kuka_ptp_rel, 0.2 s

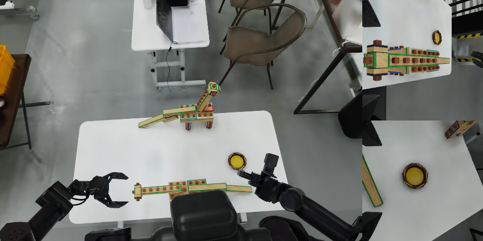R joints 37 -68 -3 -137 -107 14 -56, 312 -298 232, 44 -1 -90, -34 -93 -16, 102. L joints -10 80 -53 -90 37 -32 -52, 277 268 240, 1 -83 -56, -100 -2 0, 103. Camera 7 38 1464, 45 -2 -89, -7 -100 -1

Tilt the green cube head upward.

R: GRIP(101.4)
L: PTP_REL {A1 -0.03, A2 -1.40, A3 0.01, A4 2.32, A5 -0.46, A6 -0.96, A7 -0.80}
